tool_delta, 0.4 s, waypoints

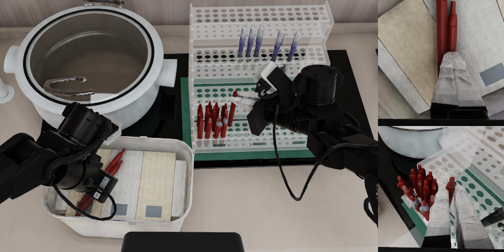R 106 676 475, -73 37 57, 61 -1 79, 9. L -150 710 310, 19 93 31, 84 1 -54, 0. Camera 854, 1 86 52, 100 -2 0

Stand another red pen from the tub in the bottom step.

R486503508500500502512 L499497504500499500514
